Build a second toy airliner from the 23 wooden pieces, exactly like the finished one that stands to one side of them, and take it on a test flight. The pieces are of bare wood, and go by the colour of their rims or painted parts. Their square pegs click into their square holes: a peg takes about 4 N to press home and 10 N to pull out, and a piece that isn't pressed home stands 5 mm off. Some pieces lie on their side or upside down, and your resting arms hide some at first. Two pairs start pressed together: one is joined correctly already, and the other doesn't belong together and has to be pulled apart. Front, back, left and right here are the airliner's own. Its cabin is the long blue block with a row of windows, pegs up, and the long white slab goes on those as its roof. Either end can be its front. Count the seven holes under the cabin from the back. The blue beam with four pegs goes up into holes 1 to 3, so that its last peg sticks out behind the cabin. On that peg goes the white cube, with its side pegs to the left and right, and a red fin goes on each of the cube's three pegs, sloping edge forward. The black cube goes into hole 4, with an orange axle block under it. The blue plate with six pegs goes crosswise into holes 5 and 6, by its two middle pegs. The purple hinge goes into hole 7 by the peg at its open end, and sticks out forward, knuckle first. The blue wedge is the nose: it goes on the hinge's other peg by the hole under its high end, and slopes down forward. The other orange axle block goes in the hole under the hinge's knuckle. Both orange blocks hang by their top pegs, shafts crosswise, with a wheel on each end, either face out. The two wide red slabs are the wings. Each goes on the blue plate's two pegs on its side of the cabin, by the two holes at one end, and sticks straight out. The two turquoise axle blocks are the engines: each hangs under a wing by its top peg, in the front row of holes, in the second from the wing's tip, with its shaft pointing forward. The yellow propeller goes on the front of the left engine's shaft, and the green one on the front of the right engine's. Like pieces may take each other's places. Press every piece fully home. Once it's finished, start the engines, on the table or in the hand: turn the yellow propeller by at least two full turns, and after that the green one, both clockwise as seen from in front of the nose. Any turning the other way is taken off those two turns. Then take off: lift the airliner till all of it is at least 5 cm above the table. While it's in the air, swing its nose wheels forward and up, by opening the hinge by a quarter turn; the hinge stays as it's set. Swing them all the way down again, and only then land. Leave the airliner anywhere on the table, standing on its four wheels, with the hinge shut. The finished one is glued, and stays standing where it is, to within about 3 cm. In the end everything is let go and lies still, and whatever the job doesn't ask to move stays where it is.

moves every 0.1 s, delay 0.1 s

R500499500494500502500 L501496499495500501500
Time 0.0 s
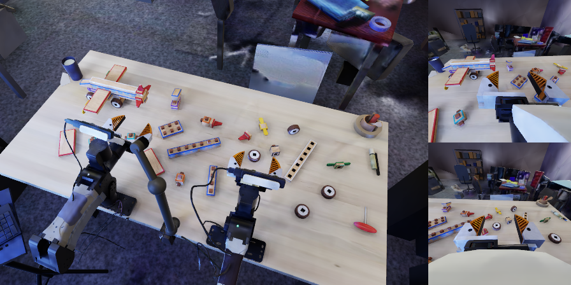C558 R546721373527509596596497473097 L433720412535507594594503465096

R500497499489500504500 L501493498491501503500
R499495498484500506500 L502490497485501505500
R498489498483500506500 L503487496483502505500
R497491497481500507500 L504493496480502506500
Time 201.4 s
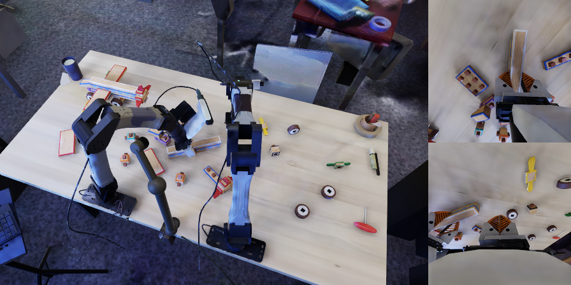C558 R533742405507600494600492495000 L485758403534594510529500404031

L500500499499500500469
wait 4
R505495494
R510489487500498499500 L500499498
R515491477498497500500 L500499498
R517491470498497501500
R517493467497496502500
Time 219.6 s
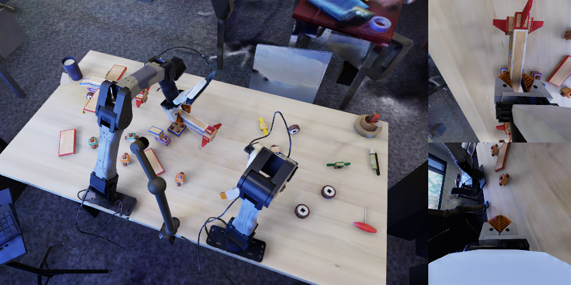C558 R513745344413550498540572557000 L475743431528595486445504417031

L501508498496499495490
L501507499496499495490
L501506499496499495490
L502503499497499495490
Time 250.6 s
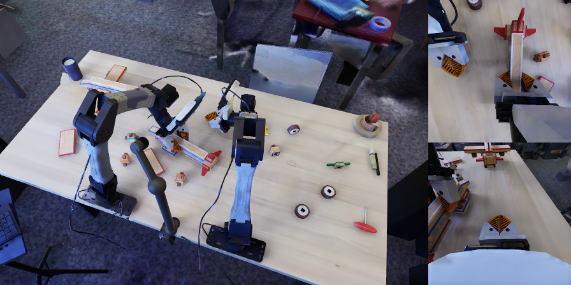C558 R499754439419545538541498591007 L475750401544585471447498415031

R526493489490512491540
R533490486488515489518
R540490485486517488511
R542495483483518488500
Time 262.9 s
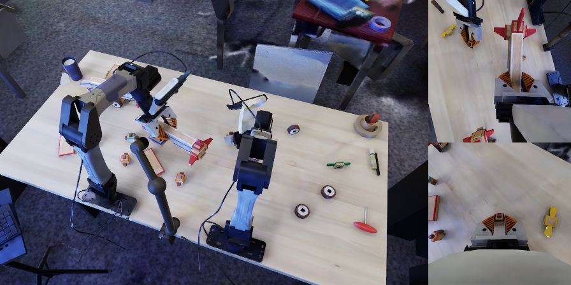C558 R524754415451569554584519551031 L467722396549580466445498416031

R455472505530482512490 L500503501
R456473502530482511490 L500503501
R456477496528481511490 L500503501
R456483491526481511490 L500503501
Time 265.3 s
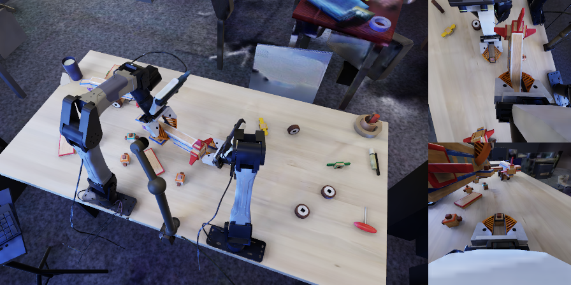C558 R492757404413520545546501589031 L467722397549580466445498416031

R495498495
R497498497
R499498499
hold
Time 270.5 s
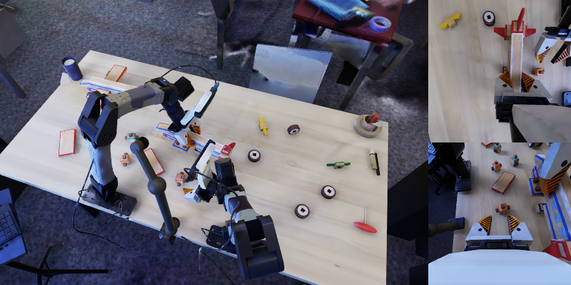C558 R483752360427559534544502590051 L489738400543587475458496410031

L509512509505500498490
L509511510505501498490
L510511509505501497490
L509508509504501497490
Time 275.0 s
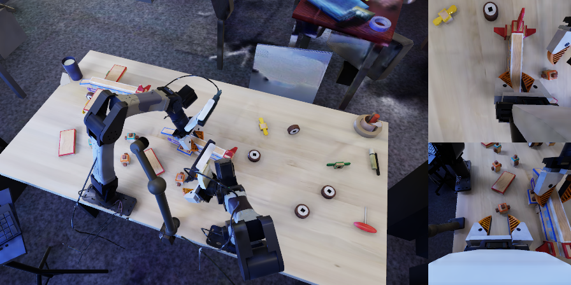C558 R483752360427559534544502590051 L491749401544587477457498410031

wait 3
L500494500
L500487500
L502476500501500499490
L504466500503500498490
L506467501504500497490
L506471502504500496490
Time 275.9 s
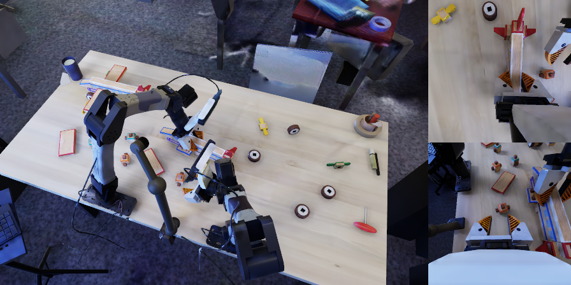C558 R483752360427559534544502590051 L491748401543587477457497410031

L504475502504500496490
L503477503503500496490
L504477503504500496490
L504477504504500496490
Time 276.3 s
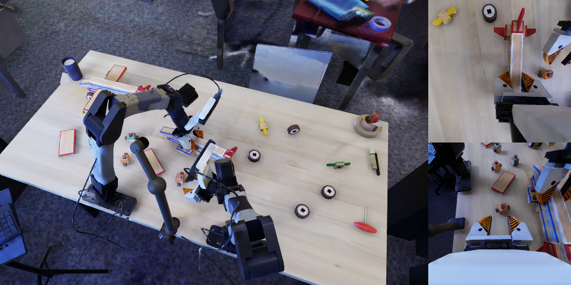C558 R483752360427559534544502590051 L491746400542587476457497410031

L505479504504500496490
L504486503503500497490
L502498501
L500508499
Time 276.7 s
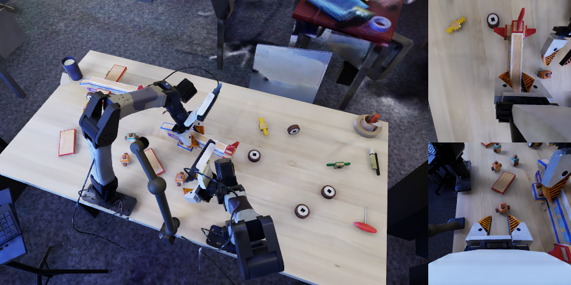C558 R483752360427559534544502590051 L492740402546587480457502410031

L499510499
L499513499
L499516499
L499516499
L499515498
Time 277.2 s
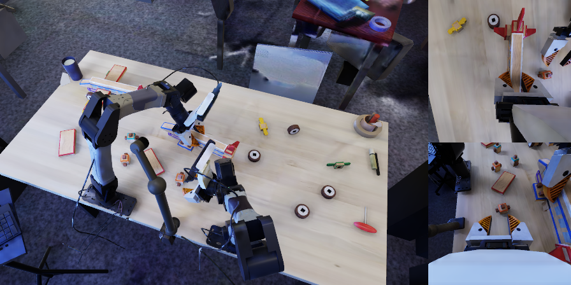C558 R483752360427559534544502590051 L493740402546587481457503410031

L499514498
L499513498
L498513498
L498514497
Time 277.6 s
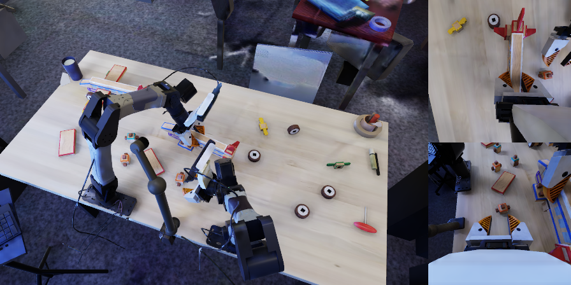C558 R483752360427559534544502590051 L493741402547586481457503410031

L498513498
L499510498
L500507500
L500506500
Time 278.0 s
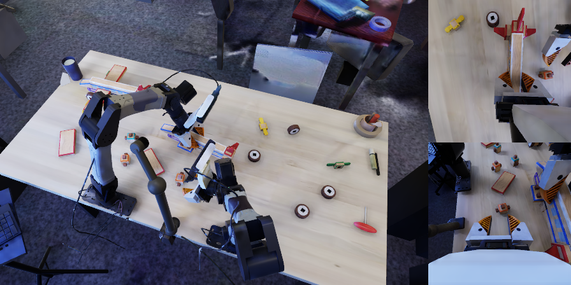C558 R483752360427559534544502590051 L492742401546587481457503410031

L500505499
L499503499
hold
hold
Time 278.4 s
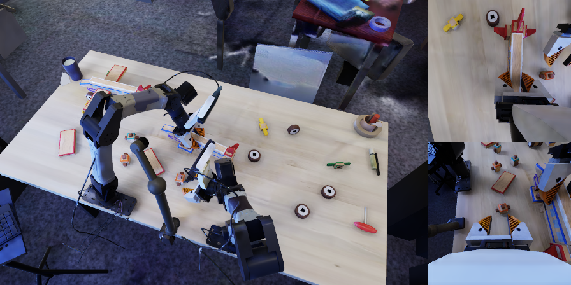C558 R483752360427559534544502590051 L492744402546587480457502410031

hold
L500501498499499501490
L500502498498498501490
L500502498
L500502498
L500501499
hold
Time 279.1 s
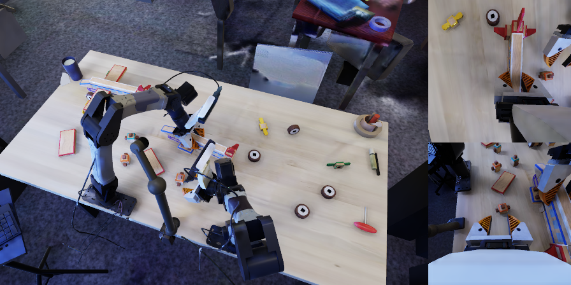C558 R483752360427559534544502590051 L492744401545587480458500409031

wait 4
L500492500
L500484500
L500475500
L502465502
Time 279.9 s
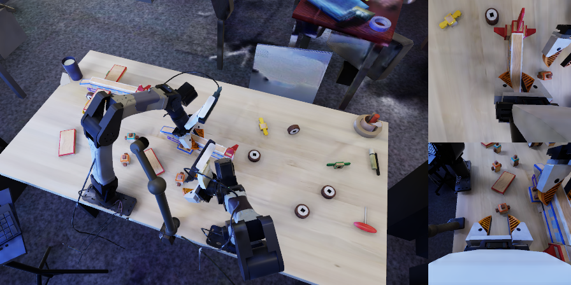C558 R483752360427559534544502590051 L492744400544587478459498409031

L503459503
L502457502
L499459499
L498461498
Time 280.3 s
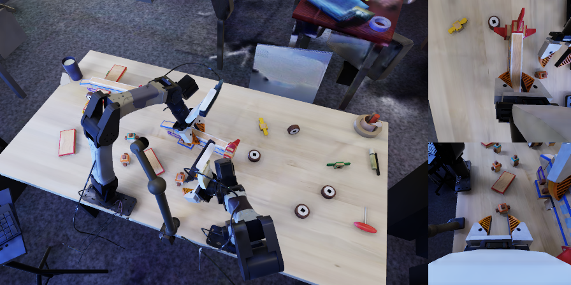C558 R483752360427559534544502590051 L493735402545587479459499409031

L497471497
L497478498
L498484498
L499484499
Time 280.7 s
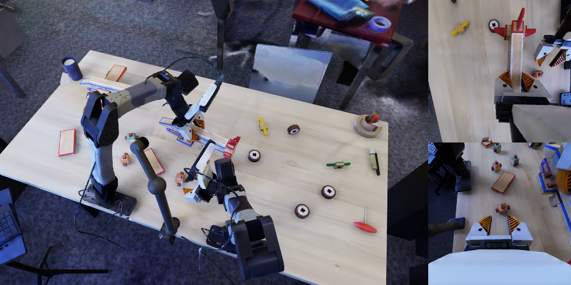C558 R483752360427559534544502590051 L493731401544587478459497409031

L500484501503501497490
L501484502503501497490
L501485502503501497490
L501486502503500497490
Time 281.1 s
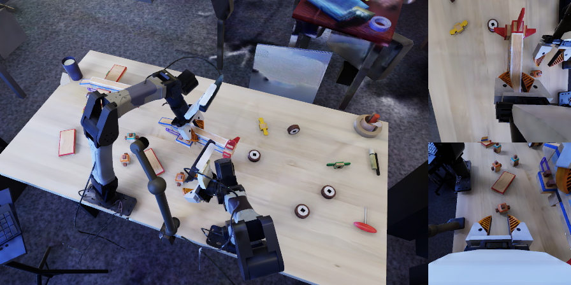C558 R483752360427559534544502590051 L492730401543587477459497409031

L500490500
L500495500
hold
L500503501
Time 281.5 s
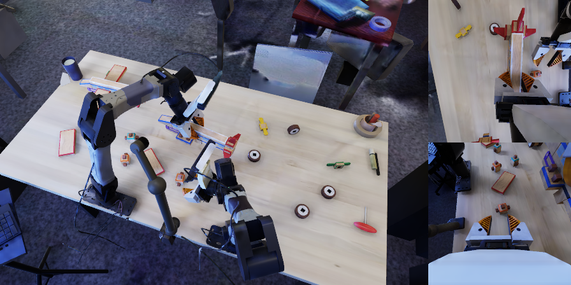C558 R483752360427559534544502590051 L493726401545587480459500409031

L500503501
L500503500
L501503500
L500503500
L500503501
L500503501
L501503500
L501503500
L500503500
L500503500
L500503500
L500503500
L500503499
L499503499
L499503499
R504502494500499499500 L499503499
R508503489 L500503499
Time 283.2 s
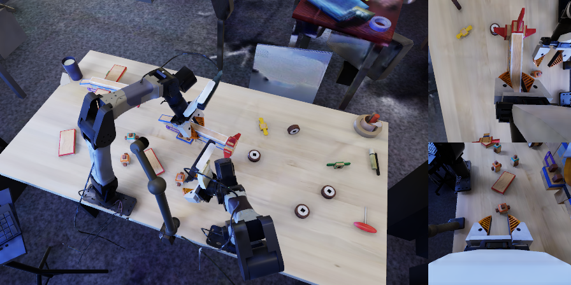C558 R483752360427559534544502590051 L493726401546587480459501409031

R513503483500497498500 L500502499
R517506479499497497500
R521507478498498497500 L496494499498500500490
R522505479498499498500 L492488498497499499490
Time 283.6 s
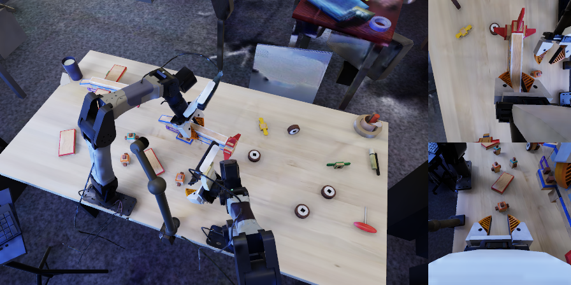C558 R487749358427558537544498590051 L493727401546587480459500409031

R522499488500501499500 L488481496496499498490
R521493497502502501500 L487474496496499497490
R518486509504503502500 L486467495497499496490
R517483517504504504500 L486460493498499494490
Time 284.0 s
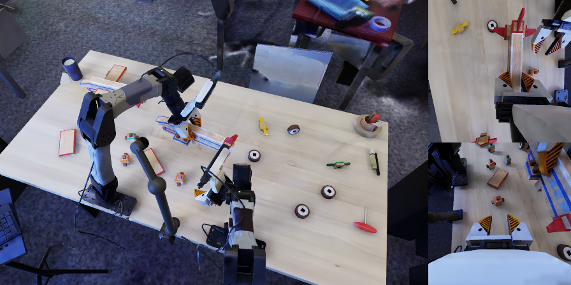C558 R496747358431558543550495587051 L489726401544587477460496409031

R514484520503504505500 L483451489499498493490
R513485523503505506500 L479443484500497492490
R508489517503503505500 L484450486500498492490
R507489518504503505500 L484450482500498492490
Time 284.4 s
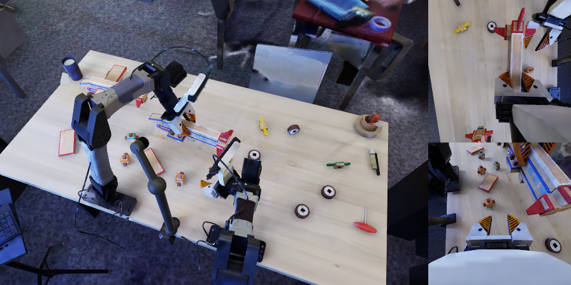C558 R501743365432554549556495583051 L484718399547585477462495407031

R507489519503503506500 L483452479500497492490
R509487522503504507500 L481451477499496492490
R509487525502505508500 L481446472499494492490
R509487526502505509500 L483446467497493491490
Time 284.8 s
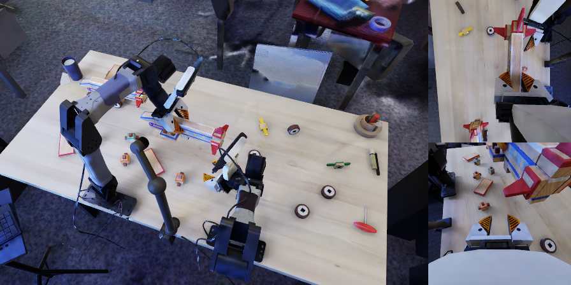C558 R504741370431550552559497581051 L479708395551583479465498407031

R508488525501505509500 L486449466496492492490
R509488530500505513500 L490462475496494493490
R509489534499505516500 L495473484497496495490
R507491527499504513500 L499483491498497496490
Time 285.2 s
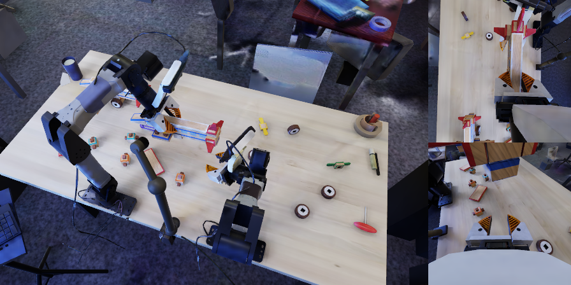C558 R506739378429544555563505577051 L475697388556580480470498405031

R503492526499503515500 L500486495499498497490
R501492524499502516500 L501486496499498496490
R501495522497501516500 L500486495500499496490
R499497519496500516500 L501487496500499496490
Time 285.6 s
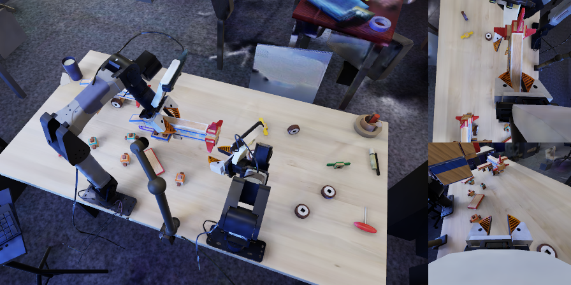C558 R507739386425536556565518574051 L475696387556580480471496404031

R497496516496499515500 L500490497500499497490
R496498513496498514500 L500493498
R496498509497498511500 L500497499
R495498506497498510500
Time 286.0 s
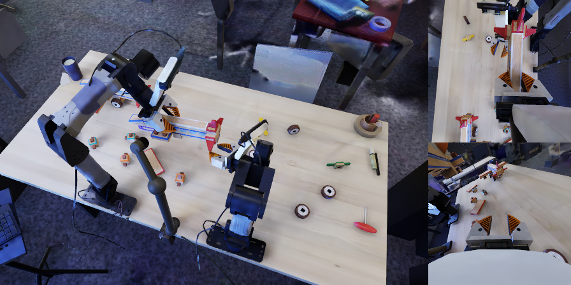C558 R507740390421528554561532572051 L475693386559578480472497404031

R494499504497497510500
R492502503495497510500
R491504502494496510500
R492502501496497508500
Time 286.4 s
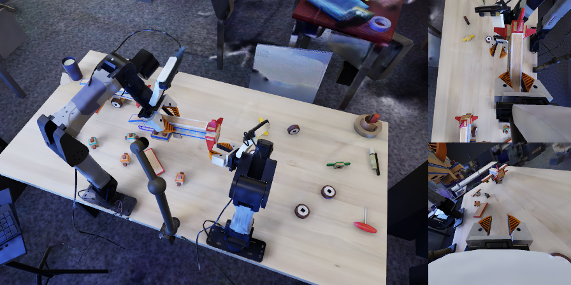C558 R506740392418523552556541571051 L475693386559578480472497404031

R494501501498498505500
R496500500499498503500
R496501499
R497503498
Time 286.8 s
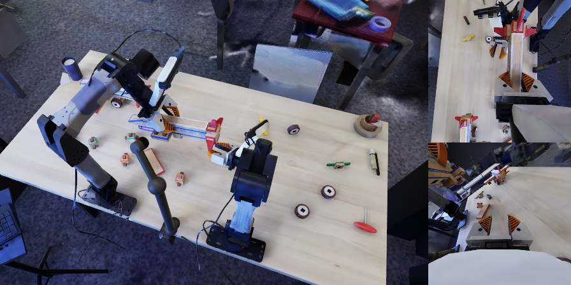C558 R505740392416519550553546571051 L475693386559578480472497404031

R497504498
R497504499
R498502499
hold
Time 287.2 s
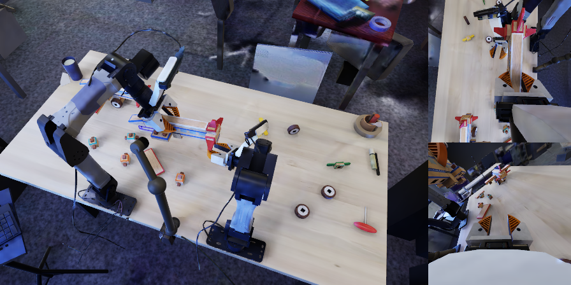C558 R504740392415519549552547572051 L475693386559578480472497404031

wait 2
R502495504501500499500 L498505494500503500490
R504490508 L496510487499505500490
R507481516503500498500 L494518480498506502490
R510473521505501497500 L493522476497507502490
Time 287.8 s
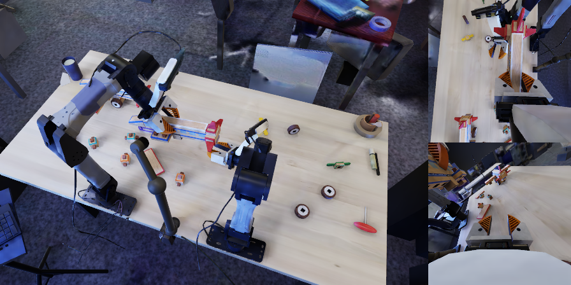C558 R504739394415519549552547572051 L475695385558579479471496404031

R512467524506501495500 L494521477498507502490
R514463525507502494500 L496521478499507502490
R514466523507502494500 L497518481500507502490
R510480513504503496500 L495522481500506503490
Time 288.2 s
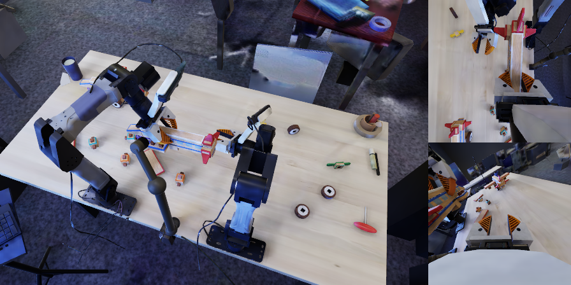C558 R507729402415518550553539576051 L472702379555579474467492406031

R507493504500503497500 L494526481500505504490
R506500500499503498500 L492531480500504506490
R506499500499503498500 L492533481501503507490
R506497501500503498500 L493535485503500507490
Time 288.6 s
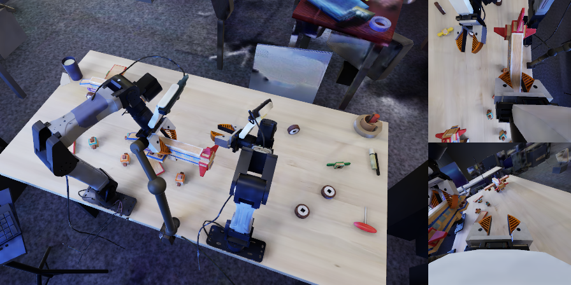C558 R507727404415518549553537577051 L471710373552580470463489408031

R506497502501503498500 L493537488505498507490
R506496502501503498500 L496538492507494506490
R505497502501502498500 L500538497508492505490
R503499502 L502526502507493503490
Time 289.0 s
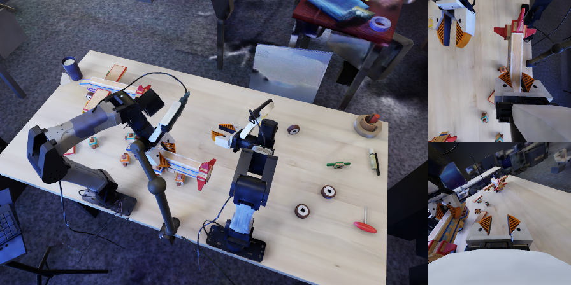C558 R508726404416519551554537576051 L469720366548583472464489407031

R501500502 L507523508508490501490
L511520511509488499490
L511522509509488498490
L509516509508490499490
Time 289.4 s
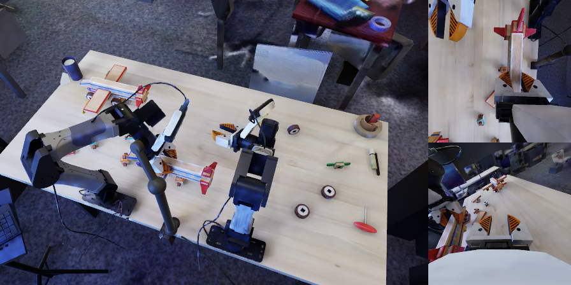C558 R509726404417520552555536575051 L470728365550584479471493405031

L508513511507492499490
L508511512507494499490
L506512511506495499490
L504513509506496500490
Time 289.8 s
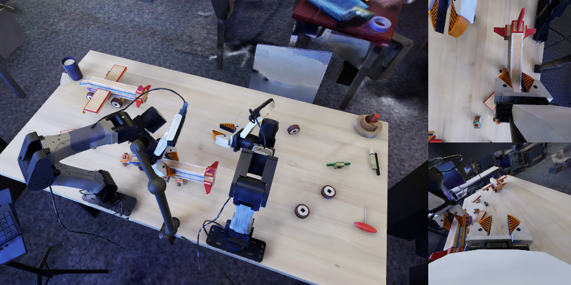C558 R509726404417520552555536575051 L472732366552584484477495403031

L504512508506497499490
L504511508506497499490
L504510508506497499490
L504507509506498499490
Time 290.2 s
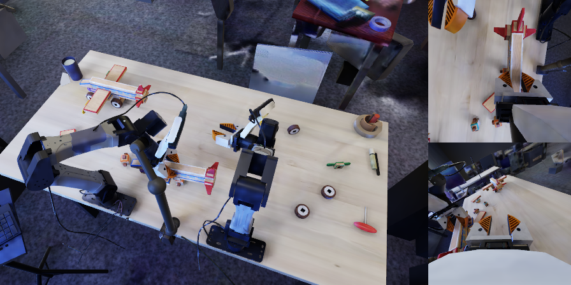C558 R509726404417520552555536575051 L472735366553584485480496402031

L504504508506499500490
L503502508506499500490
L503502508505499500490
L502502508505499500490
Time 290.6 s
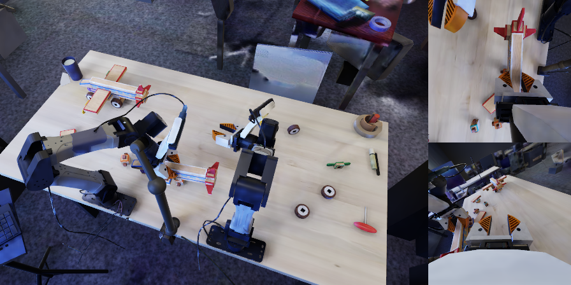C558 R509726404417520552555536575051 L473736366554583486480496402031

L502502507505499501490
L501503506505499501490
L501502504503499501490
L500502503
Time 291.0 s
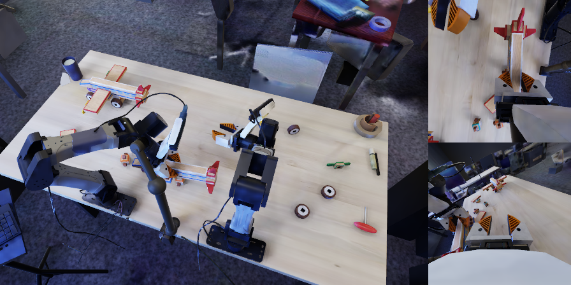C558 R509726404417520552555536575051 L473736367554584489481500402031

L500501502
hold
hold
hold
